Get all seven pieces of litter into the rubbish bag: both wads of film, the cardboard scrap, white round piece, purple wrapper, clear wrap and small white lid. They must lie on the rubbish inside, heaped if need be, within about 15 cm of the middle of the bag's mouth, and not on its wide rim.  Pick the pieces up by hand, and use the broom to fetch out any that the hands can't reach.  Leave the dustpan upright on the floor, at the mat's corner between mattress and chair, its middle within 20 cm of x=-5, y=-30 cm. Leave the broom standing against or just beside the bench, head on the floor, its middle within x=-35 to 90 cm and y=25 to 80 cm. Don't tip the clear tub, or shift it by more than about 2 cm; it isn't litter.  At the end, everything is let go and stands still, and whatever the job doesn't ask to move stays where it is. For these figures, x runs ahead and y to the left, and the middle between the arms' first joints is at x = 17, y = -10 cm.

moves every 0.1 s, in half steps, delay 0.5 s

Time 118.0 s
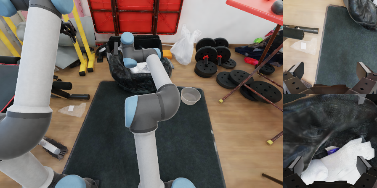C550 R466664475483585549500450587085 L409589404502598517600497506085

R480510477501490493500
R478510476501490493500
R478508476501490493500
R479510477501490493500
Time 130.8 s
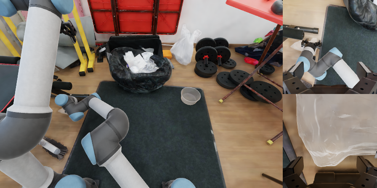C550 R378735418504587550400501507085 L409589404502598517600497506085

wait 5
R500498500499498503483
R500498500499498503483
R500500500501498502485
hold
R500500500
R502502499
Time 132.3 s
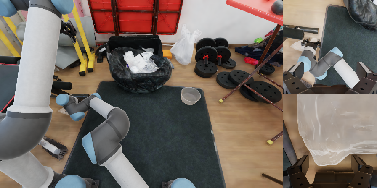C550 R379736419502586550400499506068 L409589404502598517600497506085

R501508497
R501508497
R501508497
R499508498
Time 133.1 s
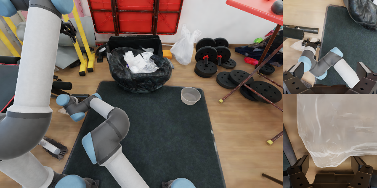C550 R379736419502586550400499506068 L409589404502598517600497506085

hold
hold
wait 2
R500494496
R499486494
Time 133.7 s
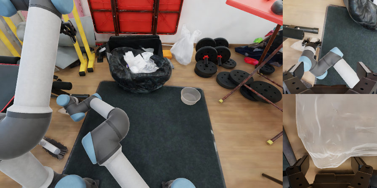C550 R379737419502586550400499506068 L409589404502598517600497506085

R499486494
R498490496
R498494496500502500460
R498494496500502500460
R498494496500500500462
R497494499500500500476
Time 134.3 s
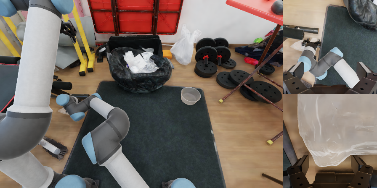C550 R379736418503587550400499506068 L409589404502598517600497506085

R497494499500500500487
R497494499500500500487
R499498498500500500487
hold
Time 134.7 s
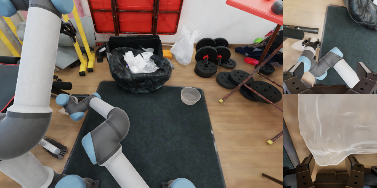C550 R379735418503587550400500507045 L409589404502598517600497506085

hold
hold
hold
R499472485
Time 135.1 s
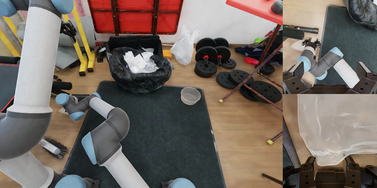C550 R379735418503587550400500507040 L409589404502598517600497506085

R500446470
R529422473
R556418486
R582416501
R588416507
R593416511
R593416511
R593416511
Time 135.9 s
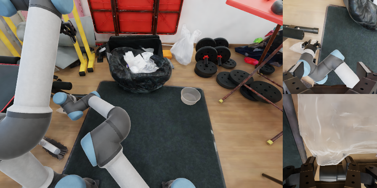C550 R382726414503587549400500507040 L409589404502598517600497506085

R593418511
R593418511
R594418510
R594418510
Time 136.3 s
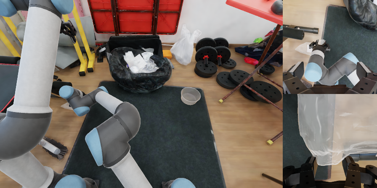C550 R398712415503587549400500507040 L409589404502598517600497506085

R594418510
R594420510
R595420508
R595420508
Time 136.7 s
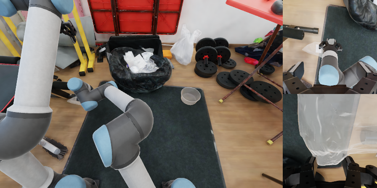C550 R414697417503587549400500507040 L409589404502598517600497506085

R595420508
R594420510
R593422508
R593422508
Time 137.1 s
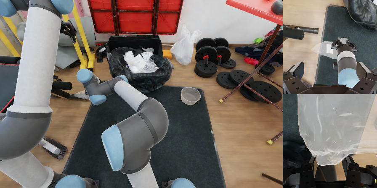C550 R431683419503587550400500507040 L409589404502598517600497506085

R595422508
R562450505
R528478501
hold
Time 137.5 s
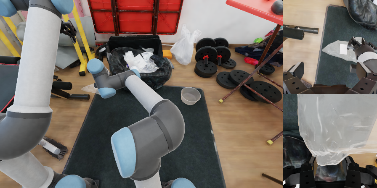C550 R448669420503587550400500507040 L409589404502598517600497506085

hold
hold
hold
R502498508
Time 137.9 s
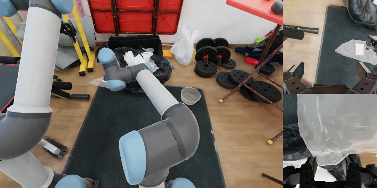C550 R462657422503587550400499507040 L409589404502598517600497506085

R508498527500504500490
R517496557500512500490
R529498587500520500490
R541500612500524500490
R553504631497528499490
R566510642497532499490
R579516646497536499490
R591524646500536500490
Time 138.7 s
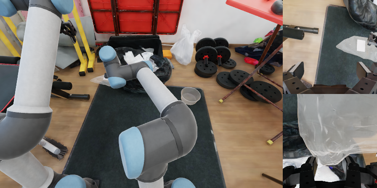C550 R464656428505587550401499512040 L409589404502598517600497506085

R599530640500536500490
R606538632500536500490
R610542618500536500490
R610546602499534498490
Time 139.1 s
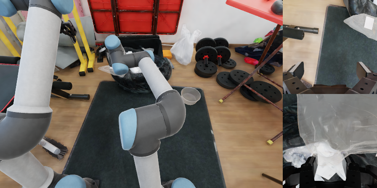C550 R474656451514587547404500530040 L409589404502598517600497506085

R605546584499532498490
R594546568501528497490
R581542552502522499490
R561534537502516499490
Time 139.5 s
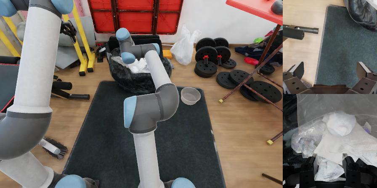C550 R492661476524587543414499551040 L409589404502598517600497506085

R539524522500510500490
R517514511
R505508504
R502506504
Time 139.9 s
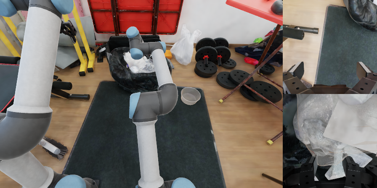C550 R511668490533587537425500566040 L409589404502598517600497506085

R502508504
R502508504
R501508502
R501506502
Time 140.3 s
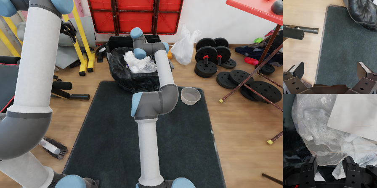C550 R517671494535587536429499570040 L409589404502598517600497506085

R501506502
hold
R501504502
R501504502
R501504502
R501504502
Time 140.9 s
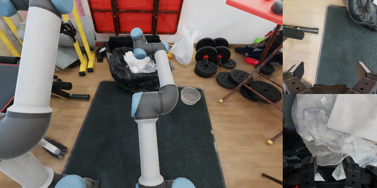C550 R517671494535587536429500570040 L409589404502598517600497506085

R501504502
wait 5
R500512500
R500524500
R500532500
R500526500
R500516500
hold
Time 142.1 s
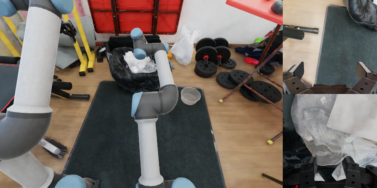C550 R517672494535587536429500571040 L409589404502598517600497506085

R499490498
R499490498500500500528
R501490497500500500528
R499490498500500500528
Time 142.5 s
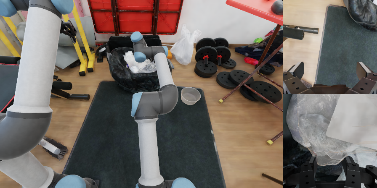C550 R517679494535587535429500571040 L409589404502598517600497506085

R499492498500500500518
R499490498500500500506
R499494498
R499494498
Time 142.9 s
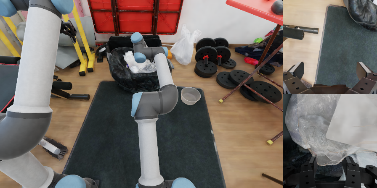C550 R517679494535587535429500571045 L409589404502598517600497506085

R500494500
R500496500
R499496498
hold
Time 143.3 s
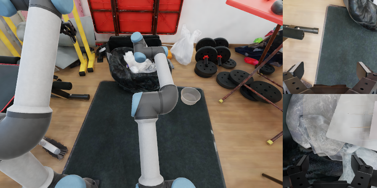C550 R517679494535587535429500571068 L409589404502598517600497506085

R499496498
R495466496
R491438491
R499418469500500500517
R505420447500500500517
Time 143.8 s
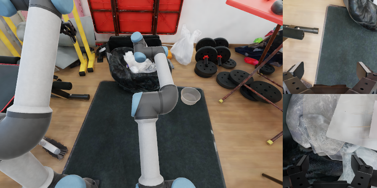C550 R517679494535587535429500571068 L409589404502598517600497506085

R506444456500500500515
R501468481
R497490499
R499494498
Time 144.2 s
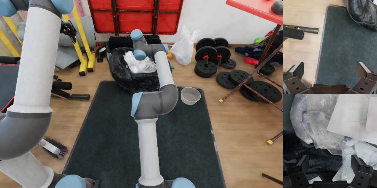C550 R517672493535587535429500571069 L409589404502598517600497506085

R499494498
R499494498
R497494499
R497494499
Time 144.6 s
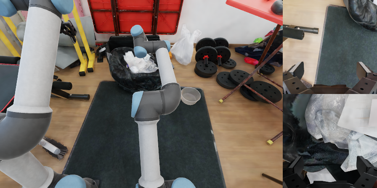C550 R518665488535587534430501571085 L409589404502598517600497506085

R497494499
R499496498
R497496499
R497498499
R497496499
hold
R496498497
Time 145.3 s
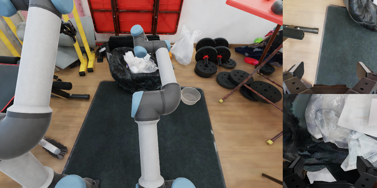C550 R518664488536587535430501571085 L409589404502598517600497506085

R496498497
R499498498
R497494499
R497494499
R496494497
R496498497
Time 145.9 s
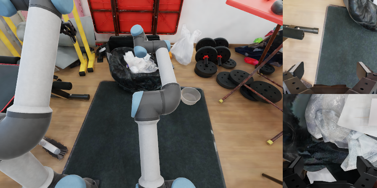C550 R518665488536587534430501571085 L409589404502598517600497506085

R496496497
R497494499
R497494499
R497496499
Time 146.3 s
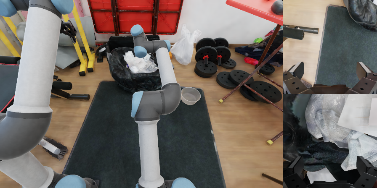C550 R518664488536587535430501571085 L409589404502598517600497506085

R496498497
R496498497
R496496497
R497494499
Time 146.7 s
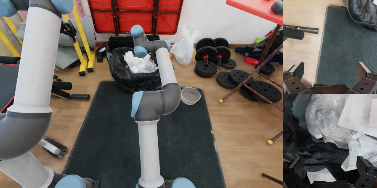C550 R518664488536587534430501571085 L409589404502598517600497506085

R497494499
R495480482498498505500
R487446439492496515500
R478400375483494532500
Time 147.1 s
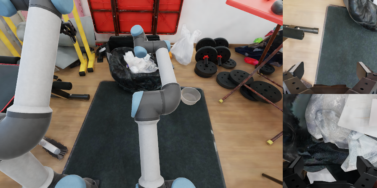C550 R518665488536587534430501571085 L409589404502598517600497506085

R467366322477494542500
R462360295476496547500
R460378305479498541500
R471418359487498530500
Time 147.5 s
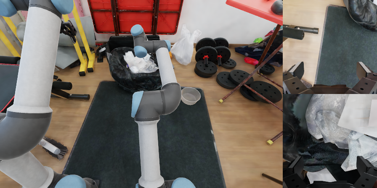C550 R518663486534588534429500571085 L409589404502598517600497506085

R485460431494498515500
R496488480
R498496496
R499496498
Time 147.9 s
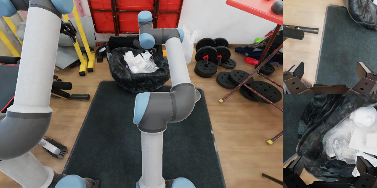C550 R512642455509597521428491569085 L409589404502598517600497506085

R499496498
hold
hold
hold
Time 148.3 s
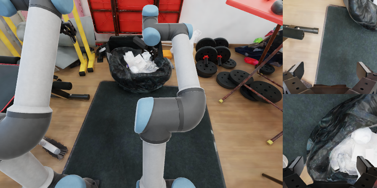C550 R509635442499598517429487569085 L409589404502598517600497506085

hold
hold
hold
hold
hold
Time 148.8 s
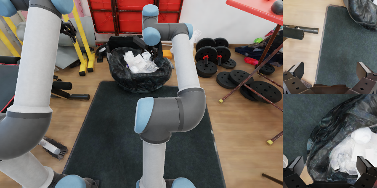C550 R509634442499598517429487569085 L409589404502598517600497506085

hold
hold
hold
hold
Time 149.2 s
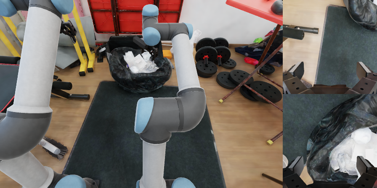C550 R509634442499599517429487569085 L409589404502598517600497506085

hold
hold
hold
hold
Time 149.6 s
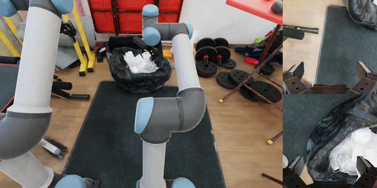C550 R509634442499599517429487569085 L409589404502598517600497506085

done
